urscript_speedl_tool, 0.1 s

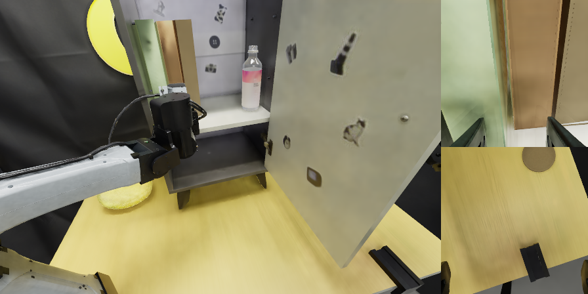R 403 267 297, 4 88 47, 100 1 -9, 98. L -139 204 486, -28 2 96, 96 3 28, 46. Camera 581, -3 56 83, 100 5 0

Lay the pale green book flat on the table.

speedl(in_tool([0.000, 0.000, 0.000, 0.00, 0.00, 0.00]), a=5) # right
rq_move(0) # right
speedl(in_tool([0.014, -0.040, -0.005, 0.26, 0.00, -0.01]), a=5) # left
rq_move(118) # left
